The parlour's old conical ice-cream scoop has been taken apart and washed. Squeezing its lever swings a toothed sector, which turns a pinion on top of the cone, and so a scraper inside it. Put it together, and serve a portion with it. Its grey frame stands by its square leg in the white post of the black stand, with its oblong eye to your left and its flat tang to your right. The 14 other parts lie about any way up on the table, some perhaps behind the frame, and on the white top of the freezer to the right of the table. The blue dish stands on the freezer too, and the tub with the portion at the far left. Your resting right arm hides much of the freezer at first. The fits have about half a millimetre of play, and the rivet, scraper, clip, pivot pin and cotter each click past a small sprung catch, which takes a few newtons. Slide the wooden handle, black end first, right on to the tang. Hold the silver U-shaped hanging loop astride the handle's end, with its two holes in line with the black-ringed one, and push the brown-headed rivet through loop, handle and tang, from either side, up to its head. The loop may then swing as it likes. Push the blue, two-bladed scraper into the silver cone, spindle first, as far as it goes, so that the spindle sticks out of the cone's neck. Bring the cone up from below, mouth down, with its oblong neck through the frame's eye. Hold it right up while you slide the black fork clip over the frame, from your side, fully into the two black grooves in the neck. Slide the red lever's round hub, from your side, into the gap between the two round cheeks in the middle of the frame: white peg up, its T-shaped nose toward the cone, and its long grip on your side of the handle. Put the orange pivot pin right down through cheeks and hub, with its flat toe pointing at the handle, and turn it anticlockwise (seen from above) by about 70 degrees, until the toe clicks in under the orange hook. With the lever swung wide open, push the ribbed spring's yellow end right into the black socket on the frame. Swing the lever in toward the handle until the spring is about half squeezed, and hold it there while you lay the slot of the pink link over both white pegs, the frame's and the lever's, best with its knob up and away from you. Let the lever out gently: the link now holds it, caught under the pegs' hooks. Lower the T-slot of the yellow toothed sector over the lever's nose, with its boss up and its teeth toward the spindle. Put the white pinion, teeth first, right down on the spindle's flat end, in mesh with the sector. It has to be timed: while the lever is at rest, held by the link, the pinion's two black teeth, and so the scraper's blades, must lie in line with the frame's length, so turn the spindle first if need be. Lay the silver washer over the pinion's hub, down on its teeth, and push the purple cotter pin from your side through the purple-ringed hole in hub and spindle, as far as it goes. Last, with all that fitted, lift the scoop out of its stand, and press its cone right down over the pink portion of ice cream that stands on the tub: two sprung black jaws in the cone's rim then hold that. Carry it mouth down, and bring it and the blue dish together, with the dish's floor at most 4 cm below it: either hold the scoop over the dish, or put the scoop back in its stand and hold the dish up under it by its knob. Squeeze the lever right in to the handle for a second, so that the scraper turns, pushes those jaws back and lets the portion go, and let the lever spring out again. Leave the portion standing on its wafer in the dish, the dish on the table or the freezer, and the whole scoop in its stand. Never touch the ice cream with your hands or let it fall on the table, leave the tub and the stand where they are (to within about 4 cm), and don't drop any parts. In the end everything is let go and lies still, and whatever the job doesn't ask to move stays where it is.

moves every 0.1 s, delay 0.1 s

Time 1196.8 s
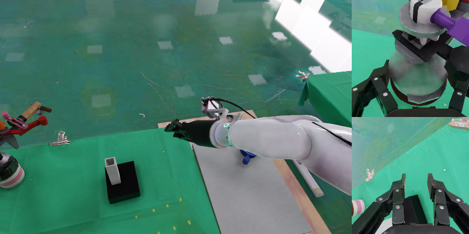C550 R506647361453570554577562488034e584554265 L366670338461555574589500546080e418588215

L502509500
L502508500
L504504501
L503502501
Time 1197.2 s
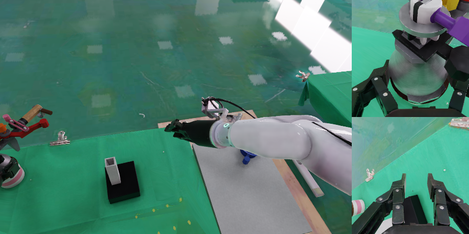C550 R506647361453570554577562488034e584554265 L366673337461555574589500547080e421588216

L502502500
L502501499
L502501499
L501502499
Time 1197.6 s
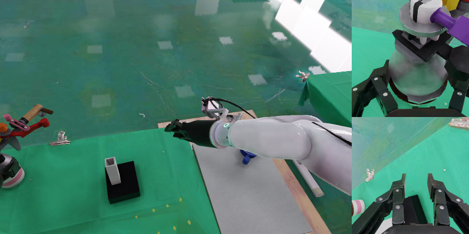C550 R506647361453570554577562488034e584554265 L366673338461555574589500546080e421588217

L500502499e504502500
hold
L503501500
L502501500
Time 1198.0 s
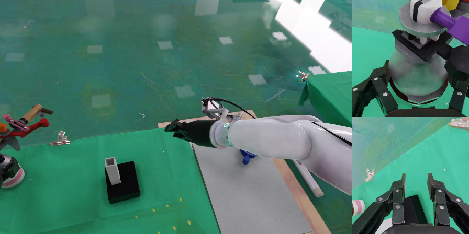C550 R506647361453570554577562488034e584554265 L366673338461555574588500547080e422588217

hold
L500501499
L500501499
hold
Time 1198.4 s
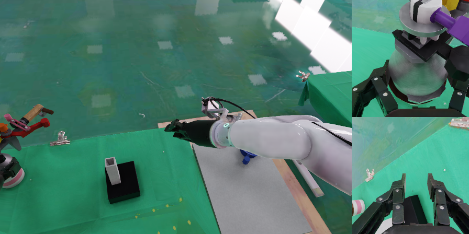C550 R506647361453570554577562488034e584554265 L367673338461555574589500546080e422588217

hold
hold
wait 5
L500495500
L500489500
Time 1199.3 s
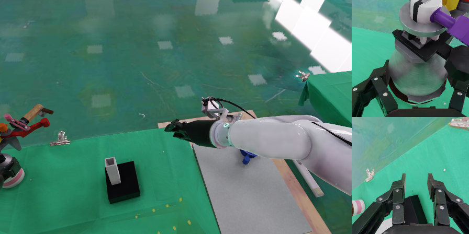C550 R506647361453570554577562488034e584554265 L367673338461555574588500547080e421588216

L498481500
L497474502
L498472502
L499471502
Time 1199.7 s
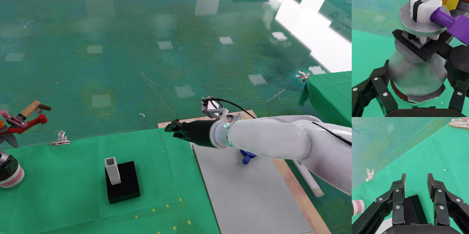C550 R506647361453570554577562488034e584554265 L367666337461556573588499547080e415587212

L498481502
L498491502
L498497501
L499496503
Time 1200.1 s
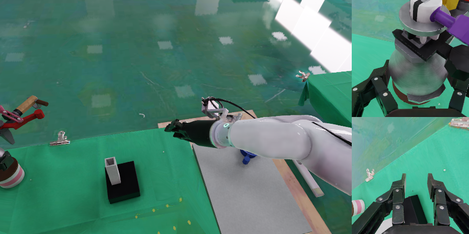C550 R506647361453570554577562488034e584554265 L367662337461556573588499547080e411586210

L499495503
L499495503
L499495503
L500497503
L500497502
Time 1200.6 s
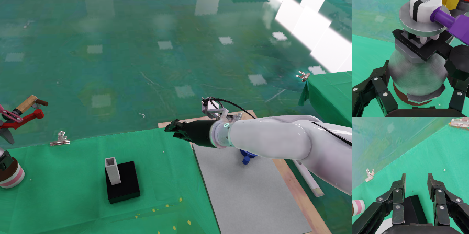C550 R506647361453570554577562488034e584554265 L367661337461556573588499547080e411586210

hold
hold
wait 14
L510485499500505500490
L520470498501511500490
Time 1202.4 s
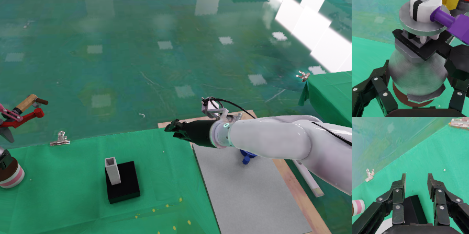C550 R506647361453570554577562488034e584554265 L367660337461555574588499547080e411586210

L523461498501513500490
L520463495500512500490
L522470494499515502490e452441500
L524479492499517503490e469459493
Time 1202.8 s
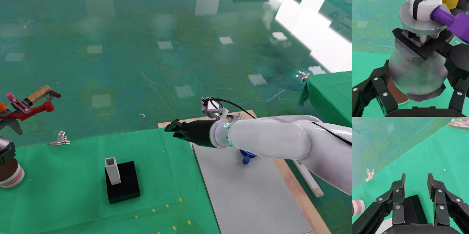C550 R506647361453570554577562488034e584554265 L378647338475555580595496532080e392571206

L518489494500512501490
L523492498501511500490
L529494498501514500490
L526496498500512500490
